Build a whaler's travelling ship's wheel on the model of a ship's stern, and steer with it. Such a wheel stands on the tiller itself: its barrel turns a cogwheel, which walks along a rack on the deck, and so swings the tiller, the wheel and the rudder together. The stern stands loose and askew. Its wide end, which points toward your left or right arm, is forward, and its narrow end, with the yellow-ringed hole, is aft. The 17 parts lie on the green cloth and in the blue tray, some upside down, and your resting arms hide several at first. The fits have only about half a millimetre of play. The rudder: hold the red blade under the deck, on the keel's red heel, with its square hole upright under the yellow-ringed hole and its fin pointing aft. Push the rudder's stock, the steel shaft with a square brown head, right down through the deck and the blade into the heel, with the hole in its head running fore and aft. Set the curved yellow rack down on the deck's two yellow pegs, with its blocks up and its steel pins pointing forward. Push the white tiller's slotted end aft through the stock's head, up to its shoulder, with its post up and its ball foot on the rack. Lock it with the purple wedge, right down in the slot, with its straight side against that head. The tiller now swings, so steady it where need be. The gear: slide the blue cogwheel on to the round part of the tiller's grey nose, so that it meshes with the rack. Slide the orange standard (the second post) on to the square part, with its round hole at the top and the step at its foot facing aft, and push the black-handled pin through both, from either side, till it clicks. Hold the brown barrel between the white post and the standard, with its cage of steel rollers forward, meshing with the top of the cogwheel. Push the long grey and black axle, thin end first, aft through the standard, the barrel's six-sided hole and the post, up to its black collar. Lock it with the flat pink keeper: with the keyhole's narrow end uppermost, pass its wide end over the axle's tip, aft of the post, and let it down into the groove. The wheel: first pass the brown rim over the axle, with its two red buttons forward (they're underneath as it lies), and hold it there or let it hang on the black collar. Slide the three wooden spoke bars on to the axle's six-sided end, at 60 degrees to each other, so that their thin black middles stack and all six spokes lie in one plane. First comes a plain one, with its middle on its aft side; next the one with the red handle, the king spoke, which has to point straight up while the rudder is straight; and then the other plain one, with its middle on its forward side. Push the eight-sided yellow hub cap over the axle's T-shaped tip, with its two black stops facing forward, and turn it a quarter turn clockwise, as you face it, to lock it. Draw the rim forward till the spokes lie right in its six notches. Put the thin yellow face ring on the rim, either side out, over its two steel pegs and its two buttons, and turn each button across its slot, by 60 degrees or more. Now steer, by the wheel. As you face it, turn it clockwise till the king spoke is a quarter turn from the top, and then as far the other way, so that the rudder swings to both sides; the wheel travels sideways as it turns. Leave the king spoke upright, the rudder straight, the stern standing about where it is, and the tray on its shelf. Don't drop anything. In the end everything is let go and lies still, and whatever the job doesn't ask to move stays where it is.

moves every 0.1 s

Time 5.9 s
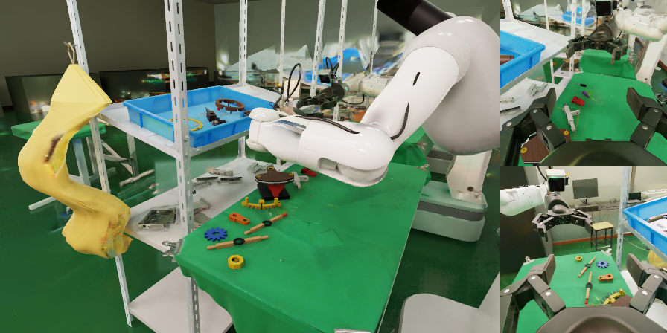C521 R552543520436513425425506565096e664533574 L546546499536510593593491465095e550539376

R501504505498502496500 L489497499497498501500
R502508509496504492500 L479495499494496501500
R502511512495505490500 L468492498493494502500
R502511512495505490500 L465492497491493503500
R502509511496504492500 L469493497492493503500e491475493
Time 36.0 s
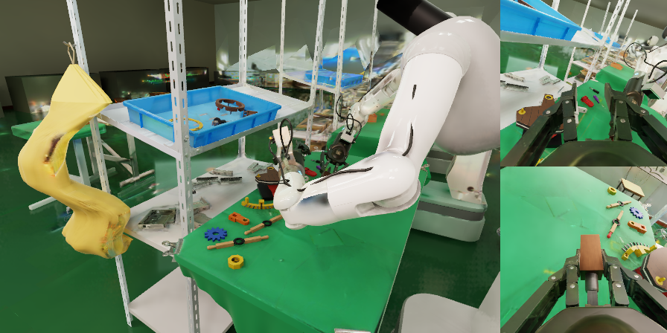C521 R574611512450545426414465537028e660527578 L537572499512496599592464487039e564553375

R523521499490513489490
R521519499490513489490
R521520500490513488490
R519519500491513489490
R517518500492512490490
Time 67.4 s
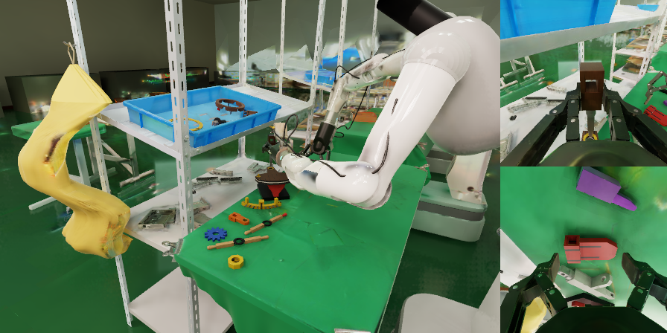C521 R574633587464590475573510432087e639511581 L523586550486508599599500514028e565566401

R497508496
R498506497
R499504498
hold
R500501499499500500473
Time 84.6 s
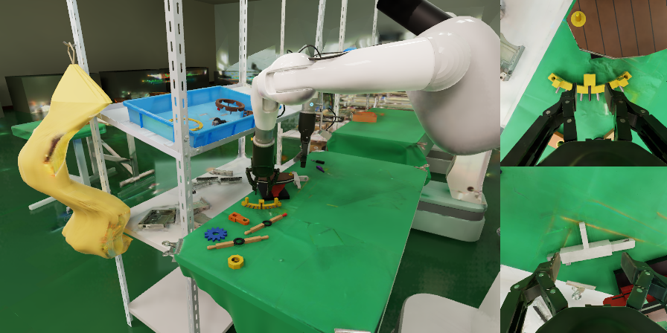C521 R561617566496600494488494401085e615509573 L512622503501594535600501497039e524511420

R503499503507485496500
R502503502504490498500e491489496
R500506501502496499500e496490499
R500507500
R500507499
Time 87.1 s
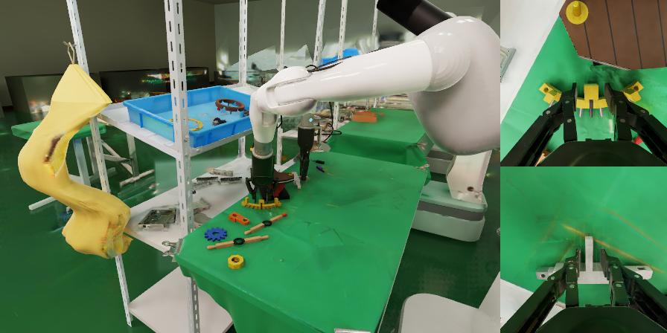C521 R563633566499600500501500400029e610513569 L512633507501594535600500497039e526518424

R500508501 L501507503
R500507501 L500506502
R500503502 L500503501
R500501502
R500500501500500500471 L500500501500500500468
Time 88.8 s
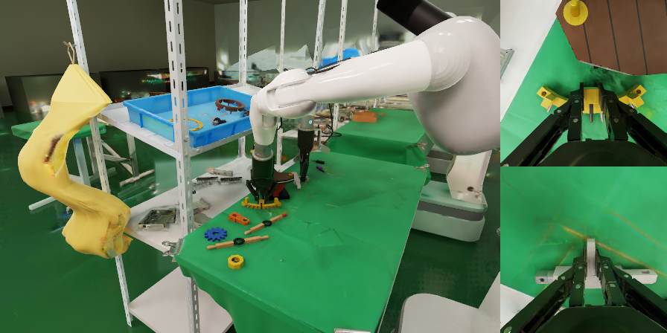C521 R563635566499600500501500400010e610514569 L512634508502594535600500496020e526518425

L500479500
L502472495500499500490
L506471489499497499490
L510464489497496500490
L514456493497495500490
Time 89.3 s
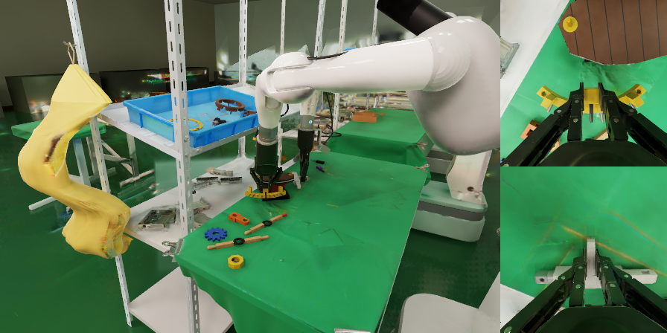C521 R563635566499600500501500400010e610514569 L515621505501594533600498501020e524510422

L516455509499495501490
L515459521500495501490
L514472532501497502490
L511483534501497501490
L509490531501498501490
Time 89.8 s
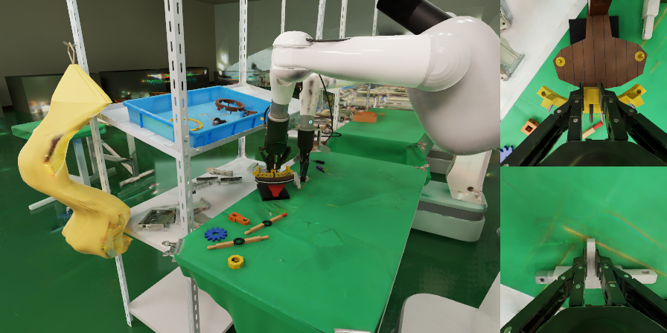C521 R563635566499600500501500400010e610514569 L523604516497594533599500510020e525499432

L505493519
L504496516501499500490
L503497517
L504496518501498500490
L504497514
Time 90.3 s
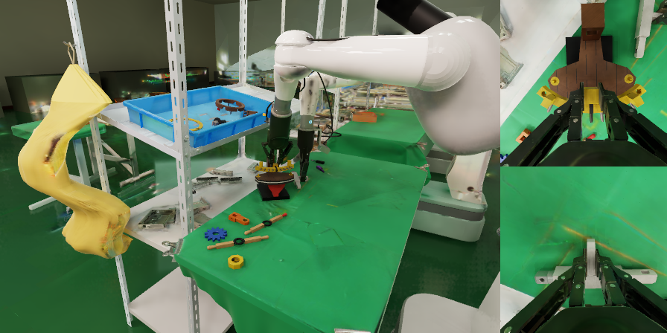C521 R563635566499600500501500400010e610514569 L525603525496594534599499513020e527499439

L502497511
L501501507
L500505504
L501507502
L501507502
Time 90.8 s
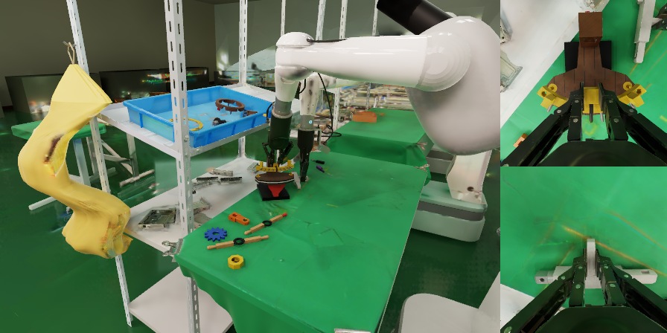C521 R563635566499600500501500400010e610514569 L526604527496594534599500513020e528500442

L501507502501499500490e500510501
L500505501e500508500
hold
hold
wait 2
L499502500
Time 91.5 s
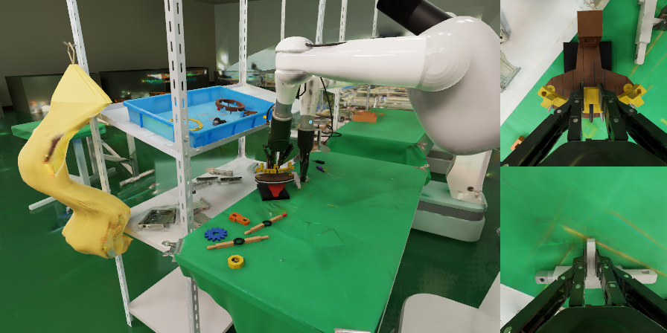C521 R563635566499600500501500400010e610514569 L526606528495594535599500514020e528502442

L499504500499500501490
L499506500
L500506501
L500507500
L501507500
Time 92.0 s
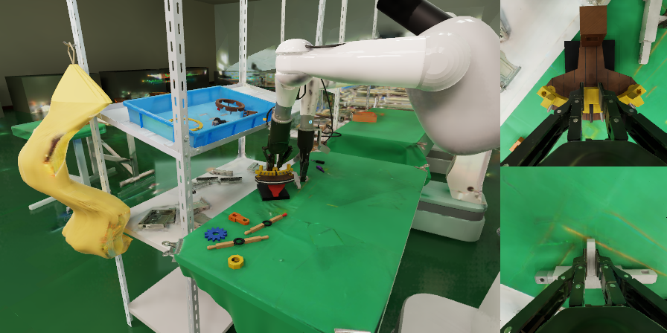C521 R563635566499600500501500400010e610514569 L525608528495594534599500515020e528503442

L501506500
L500506500
L500506500
L500507500
L500504500
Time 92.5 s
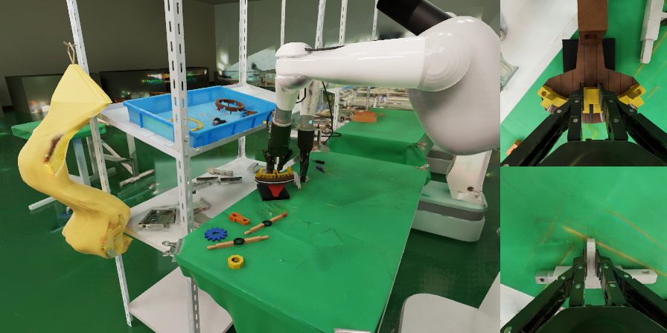C521 R563635566499600500501500400010e610514569 L526611528495594534599500514020e528505443

L499502500
hold
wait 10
R500488500 L500502500500500500514
R500476500 L500502500500500500513
R499473498498505502491 L500502500500500500510
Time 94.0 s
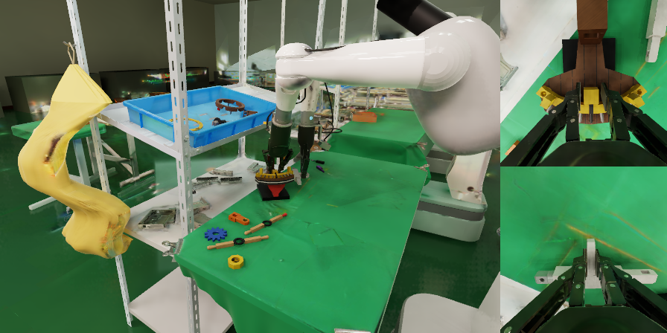C521 R563630566499600500500500400010e612511571 L525611528495594534599500514030e528505442

R500478495496509503491
R504482493495513505491 L501489496
R503483490493516506491 L502479492
R504482488492517506491 L500472490500501500540
R503481487492518506491 L499473488500502501540
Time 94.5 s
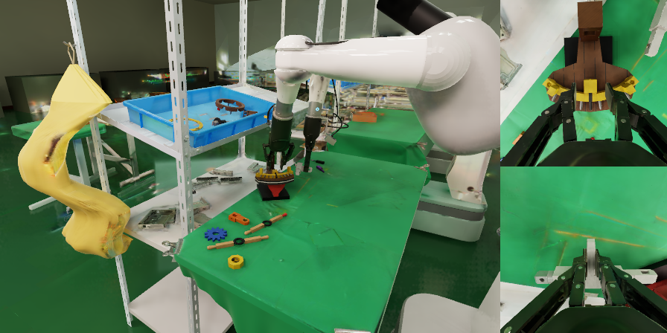C521 R565622563491599492477490403010e623508577 L526605525495594534599501513042e527501440

R502479483490517505491 L494484485498507503540
R501478481489516505491 L489496482496513504534
R499477476488516504491 L484502476494515504522
R499477472487515503491 L482503472494515504511
R498478468486513502491 L482505472495514504500
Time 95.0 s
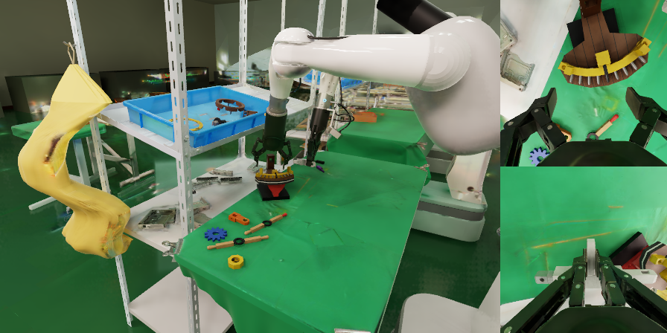C521 R566610551479595476450468420010e637506582 L519602514495596528599509487094e526497435

R497479467485511502491 L481506473495514504500
R497486476489507501491 L487504481496509503500
R496487476489507501491 L488505482496508502500
R494484470487508501491 L486506479496512503500
R495485473489507501491 L486505479496509503500
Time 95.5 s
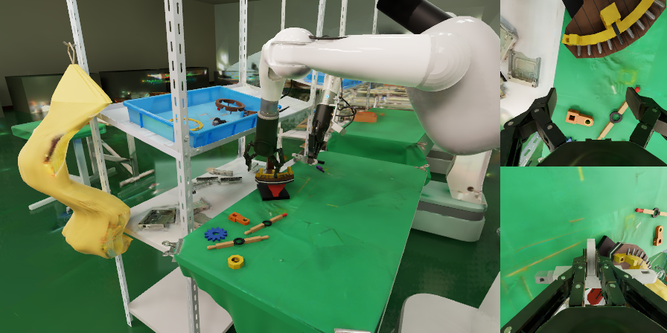C521 R564603537473588460440452436010e643508582 L511605503494597522593513466094e525498432

R494487472488506501491 L487506479496510503500
R493487467486507501491 L484506478496513503500
R494489473488506501491 L485506479496509502500
R494489472487506501491 L486506479496509502500
R492489467485507501491 L484507476495513503500
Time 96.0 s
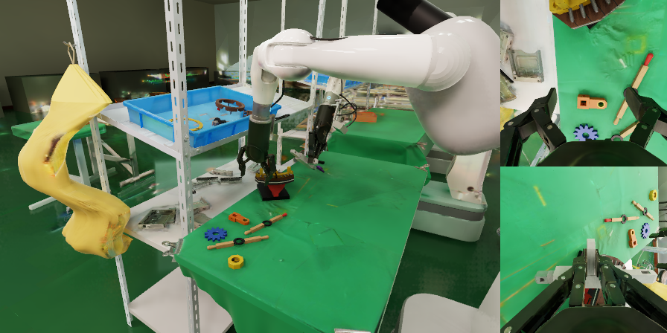C521 R561598523467577445435439455010e647512582 L503608493493598516583515446094e525499429

R494491475488506501491 L487506480496509502500
R492492476488506501491 L486506479496510503500
R489492471485508501491 L482507475496514503500
R492494478489506500491 L486505480497509502500
R490495481489507501491 L486505480496508502500
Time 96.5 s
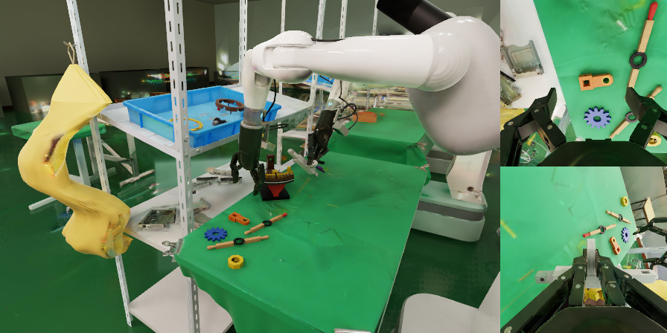C521 R557596511459564435432431476010e651519581 L495610483491599511569514429094e524500425

R484493477485510502491 L483507476495514503500
R491496482489507500491 L487506480496509502500
R487497486490508500491 L487506481496509502500
R479496483486511501491 L482507477495515503500
R488498485490507501491 L486506481496509502500
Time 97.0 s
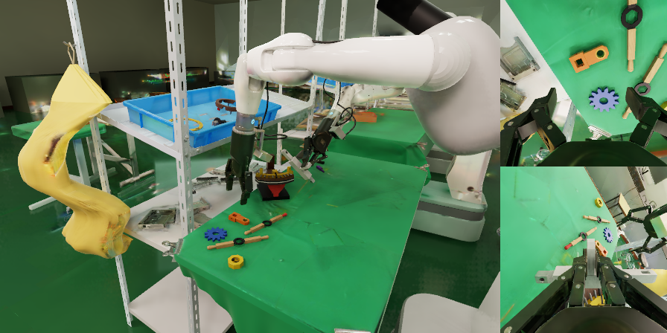C521 R551595504449550430431428499010e654527578 L488613473488599506551511415094e524501423

R485499490490509500491 L486505481496508502500
R479498490487512501491 L483507477495515502500
R479501489484514500491 L479509471494516502500
R478501493484515500491 L479509472494515503500
R479499498485515499491 L483508478495515502500
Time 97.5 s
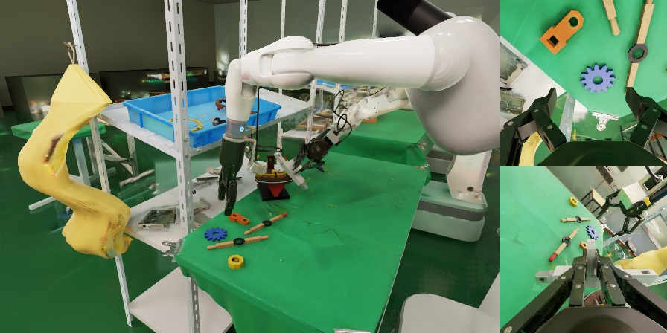C521 R542596500434535433434430528010e659539572 L479617462485599500529505404094e524503421

R481498501485515499491 L485508481495514502500
R482495505485515500491e516528476 L489513488497508501500
R485496506484514499491 L493518494498503500500
R486494508484514499491 L498512498
R487493510484514499491 L500504502
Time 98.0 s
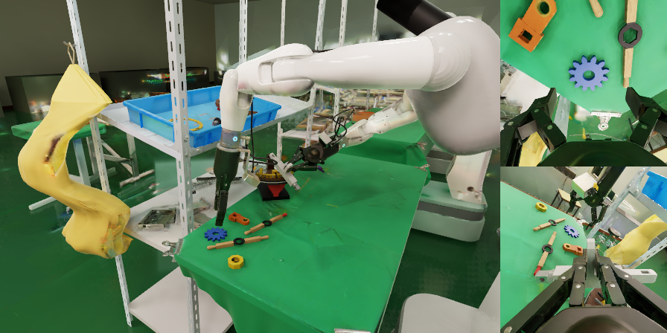C521 R534596503418519446446445563010e667552559 L474623456483599497516500401094e524506422

R489493511484514499491
R489493512484514499491
R490493511483513500491
R491492510483512500491
R492494510482512499491
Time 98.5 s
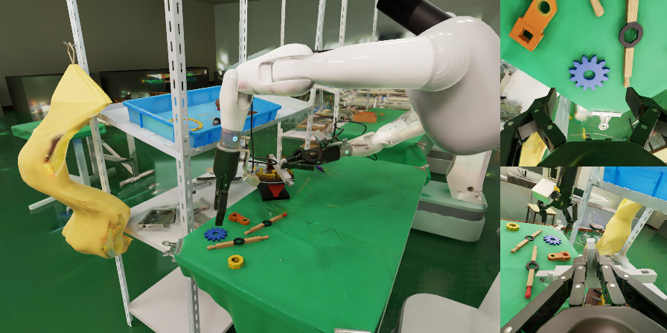C521 R529594508408508463462467587010e673561546 L474623456483599497516500401094e524506422

R492495511482513499491
R493497510483512499491
R494498509483512499491
R495499508484510500491
R496500506486509500491
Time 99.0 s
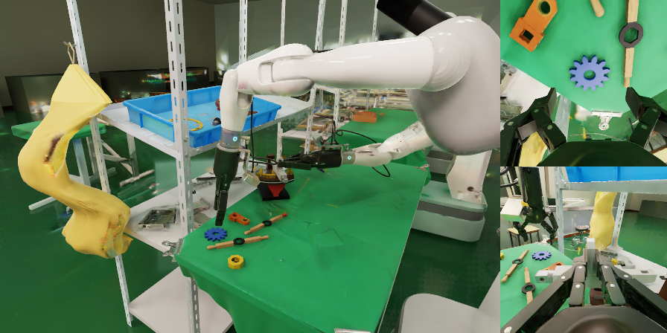C521 R527594513402502480480494598010e676567532 L474623456483599497516500401094e524506422

R497499508491506500491
R498498508496503500491
R498497510
R497497510498501500491
R497497511
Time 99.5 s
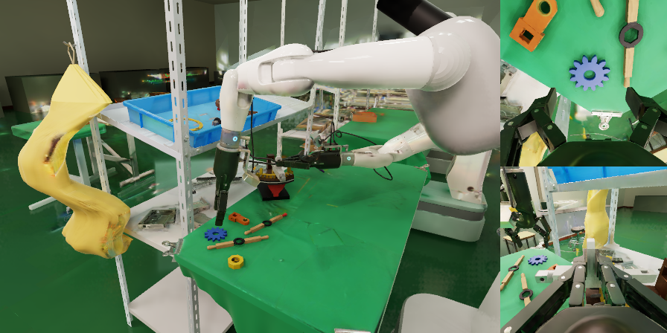C521 R526595515401501484484500599010e676568529 L474623456483599497516500401094e524506422

R498497507
R499497503
R499496502
R499496502
R499496502
R499497501
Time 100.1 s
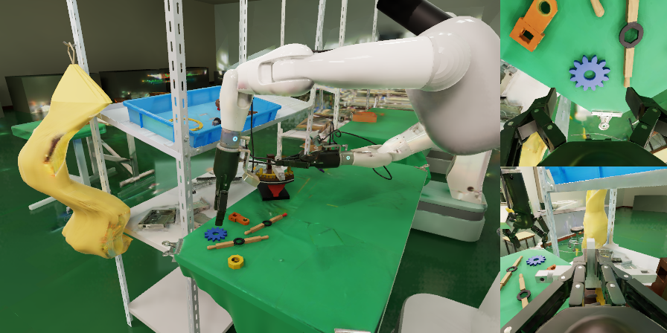C521 R526594517401501484484500599010e675568530 L474623456483599497516500401094e524506422

R499498501
hold
hold
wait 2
R500500502 L499510500500501500495
R500499503 L498519500500501500495
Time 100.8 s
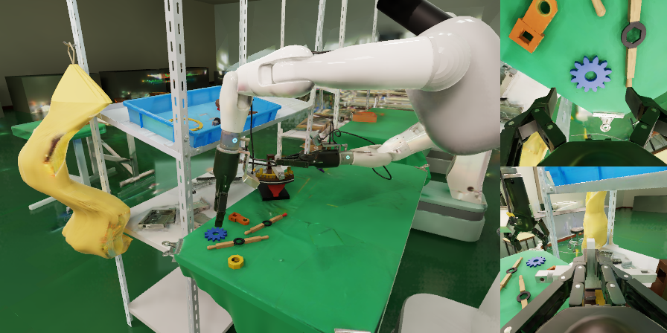C521 R525594517401501484484501599010e675568530 L474625457483599497515500401092e524508423

R500500503 L499515498
R499500503 L498512499
R499500503 L496513499
R500500503 L498514498
L499509499
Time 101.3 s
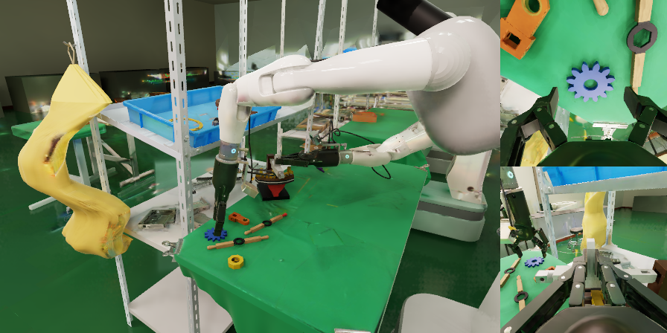C521 R525594519401501484484500599010e675568531 L473632456483599497514500401089e525512425

R500501502 L499507500
R500501503 L498507500
R500500503 L498507500
R499500503 L499507500
R499500503 L499507500
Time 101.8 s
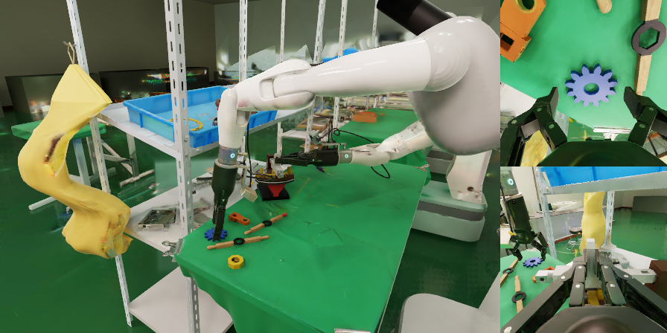C521 R525593520401501484484501599010e675567532 L472635456483599497514500401089e525514426

R500501503 L500507500
L500503500
hold
L499500500501500500470
L499500500501500500470
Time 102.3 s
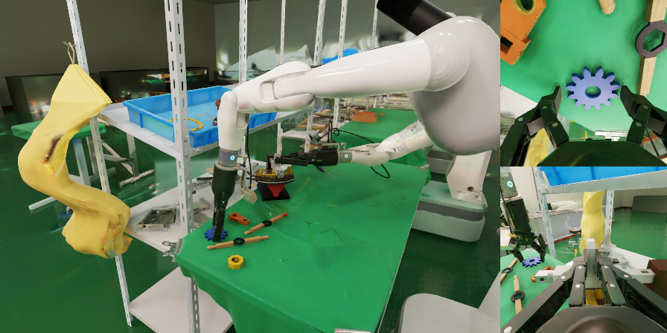C521 R525594521401501484484500599010e674567533 L472637456483599498514500401077e526515427

L500500498500499500478
L500500498500499500488
L500500498500500500488
L500500498500500500488
hold
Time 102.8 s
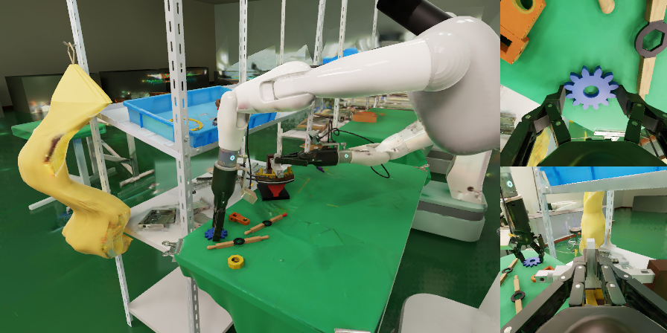C521 R525594521401501484484500599010e674567533 L472637456483599498515500401072e526515426

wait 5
R499500504
R498500509
R498500512
R499500512
R499500512
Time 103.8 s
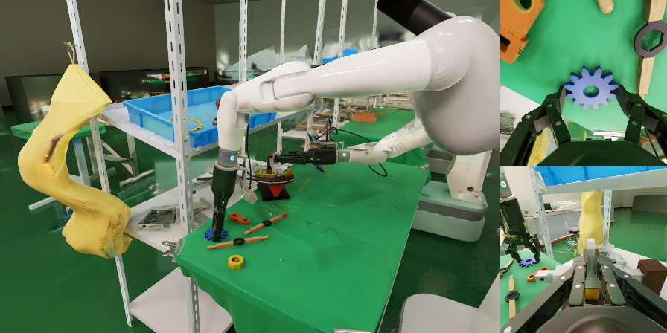C521 R524594525401501484484501599010e673566536 L472637456483599498515500401072e526515426

R498500512
R498500508
R499499506
R499499506
R499500507
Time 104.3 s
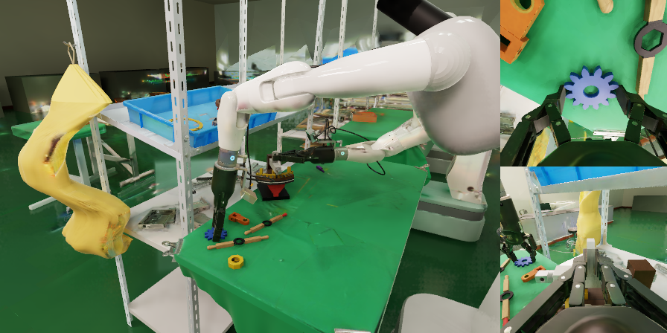C521 R524594529401501484484501599010e672566538 L472637456483599498515500401072e526515426

R499500506
R499499505
R499499505
R499500505
R500500504
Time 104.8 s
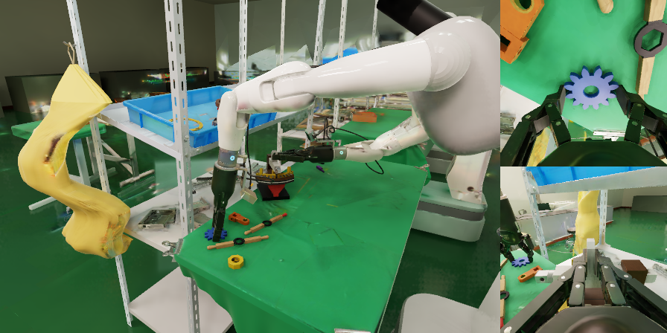C521 R523594532401501484484501599010e671565540 L472637456483599498515500401072e526515426

hold
hold
hold
R500500501500500500514
R500500501500500500514
R500500501500500499512
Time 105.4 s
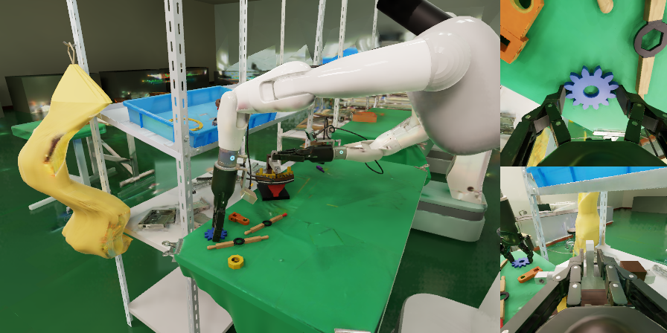C521 R523593532401501484484501599021e671565540 L472637456483599498515500401072e526515426

hold
hold
R501502499
R500502499
hold
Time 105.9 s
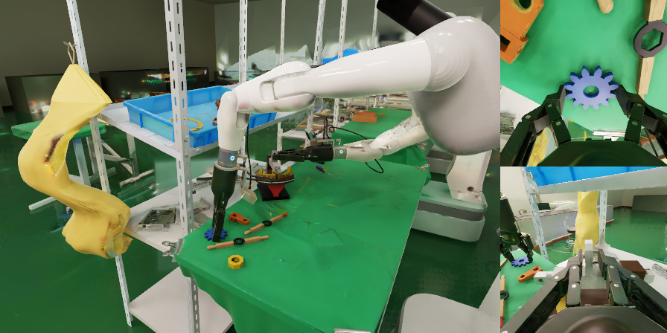C521 R523593532401501484484501599022e671565540 L472637456483599498515500401072e526515426

hold
R511500501
R523499503
R529501508499500499518
R529500510499499499518
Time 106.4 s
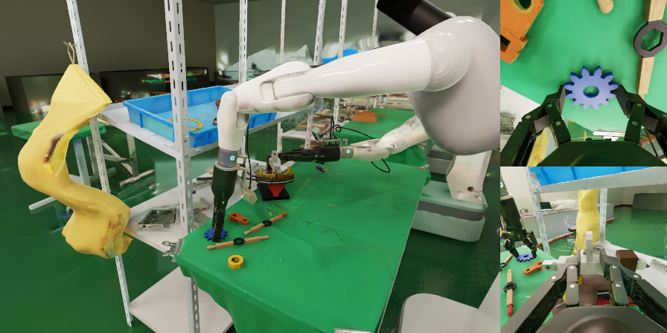C521 R532594533401502483484502599032e678561542 L472637456483599498515500401072e526515426

R523504518495499493513
R517509525492499488500
R514510530492500486500
R514511532492500485500
R509506522495500491500
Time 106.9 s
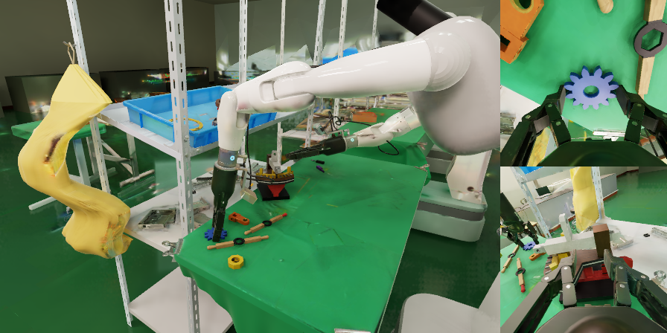C521 R541599546404520481485520597040e684547557 L472637456483599498515500401072e526515426

R509506523496501491500
R512510526492501487500
R508505525496501490500
R510505523497501490500
R513508525493502487500
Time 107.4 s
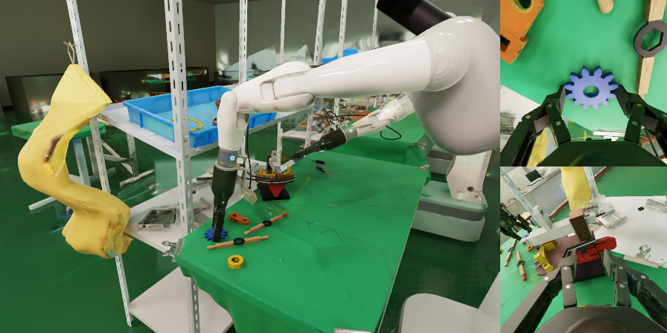C521 R546603556409536479493535593040e683533568 L472637456483599498515500401072e526515426

R509505524497502491500
R510505523497502490500
R515508525494503486500
R509502524499502491500
R511504522498503491500
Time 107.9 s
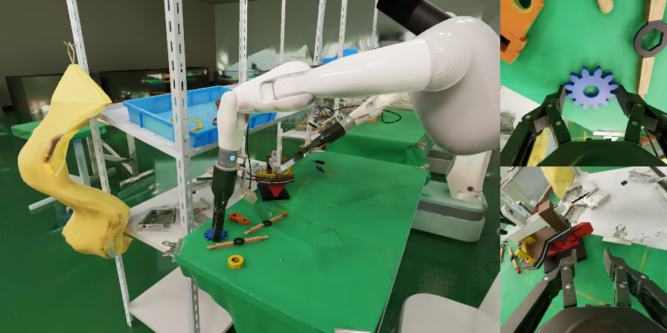C521 R552606567416551480505544590040e679518576 L472637456483599498515500401072e526515426

R516508524494505486500
R519507534496506484500
R519506531497506485500
R519507528497506485500
R519506528497507484500
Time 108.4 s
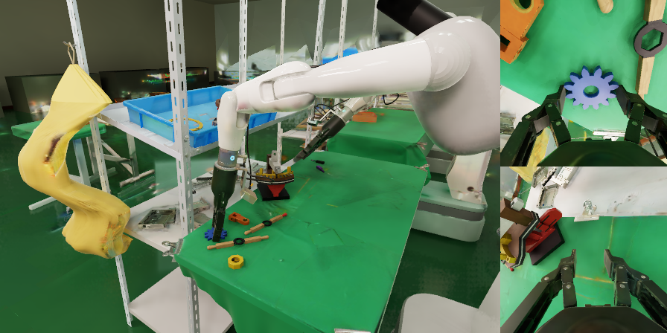C521 R561611579430569482528550582040e674507580 L472637456483599498515500401072e526515426

R518505526498507484500
R517505524499507485500
R517506522499508485500
R517505521499508485500
R516504520499508485500
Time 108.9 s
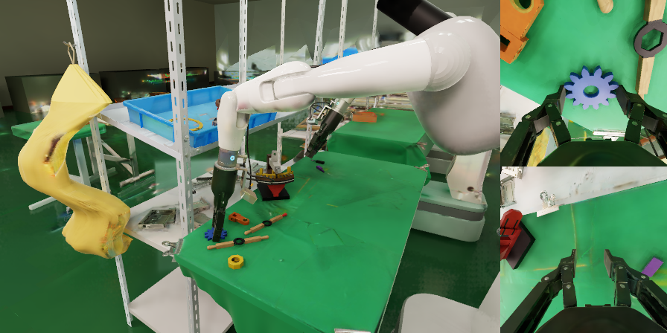C521 R572614592451587489557541571040e664498583 L472637456483599498515500401072e526515426

R516504519499509484500
R516503517500510484500
R516502517501510485500e469493501
R516502516501509485500e467495499
R516502515501510485500
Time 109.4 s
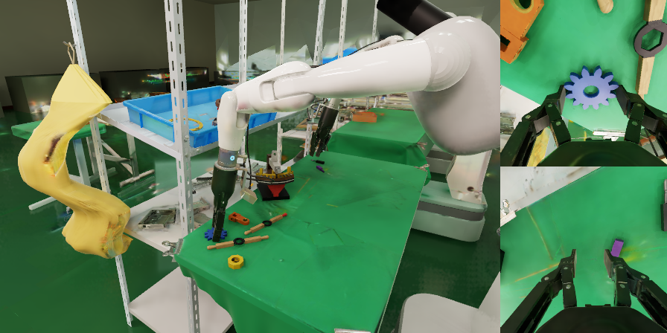C521 R582617601476597495580523556040e648494583 L472637456483599498515500401072e526515426

R514501512502511485500
R513501511502510486500
R507500507501505491500
R506501504502506492500
R509502504502507491500
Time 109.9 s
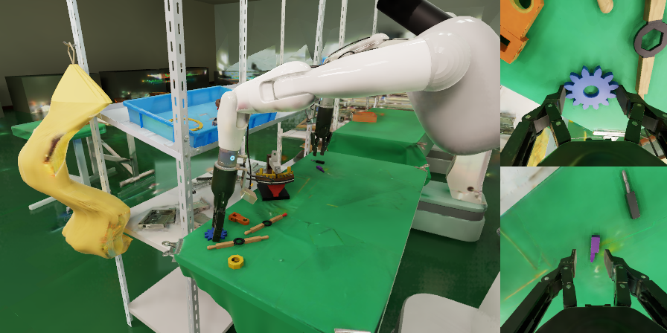C521 R587617605493600499590506543040e633492581 L472637456483599498515500401072e526515426

R505500503502504493500
R502503501500502497500
R501506500500501499500
R501508500
R500508500500500499500
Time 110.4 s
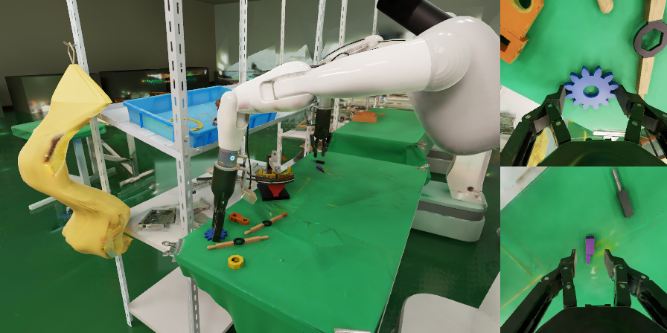C521 R589620606500600501592500539040e627494579 L472637456483599498515500401072e526515426

R501508500
R499504499
R498501499
R498500499
R498500498
R498500499
hold
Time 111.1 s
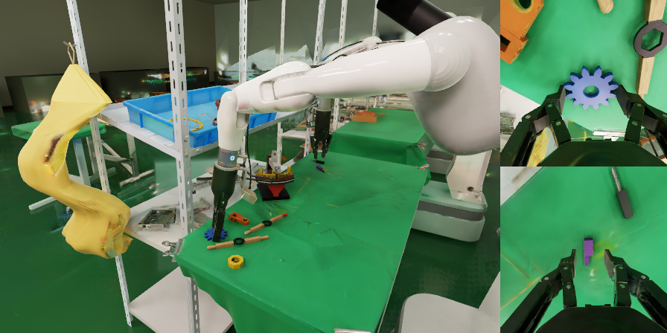C521 R589621606501600501592499539040e626496579 L472637456483599498515500401072e526515426

hold
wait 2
R500510500500500499494
R500518500501500499494
R500514499
R501512501
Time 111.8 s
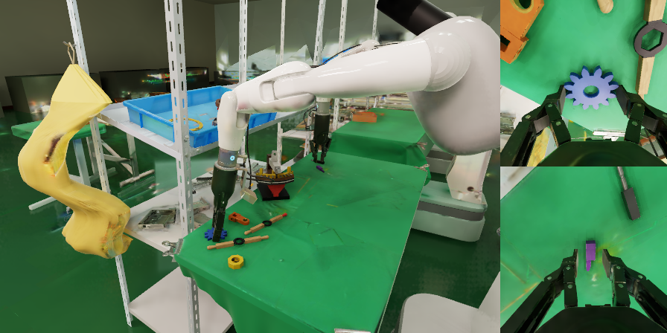C521 R588626606501600501592498539035e624499578 L472637456483599498515500401072e526515426

R501513502
R501514501
R499508501
R500507500
R499507501
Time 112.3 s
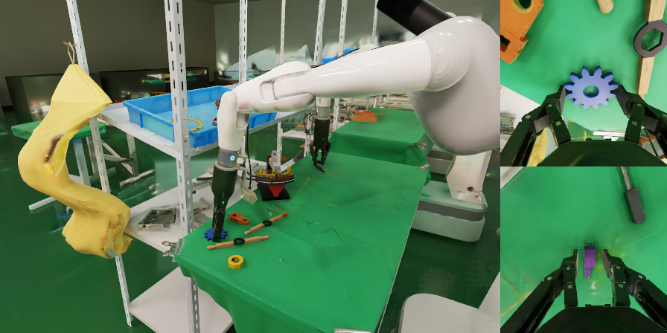C521 R589631606502600502592498539035e623502578 L472637456483599498515500401072e526515426

R500507500
R499507501
R499507501
R499506500
R499503500
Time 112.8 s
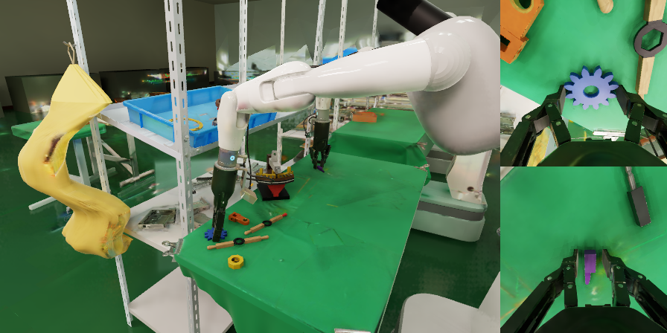C521 R589635606502600502592498539035e622505577 L472637456483599498515500401072e526515426

hold
R500500501500500500472
R500500501500500500472
R500500500500500500481
R500500500500500500492
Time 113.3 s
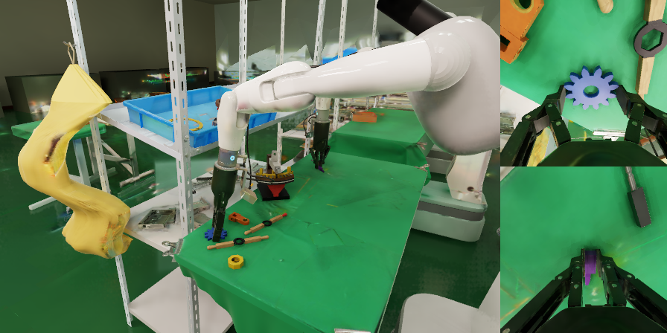C521 R589635606502600502592498539016e622505577 L472637456483599498515500401072e526515426

R500500500500500500492
R500500500500500500492
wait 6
R500488500
R500476500
R496475502498498503490
R494481500495496505490
R488486495492494509490
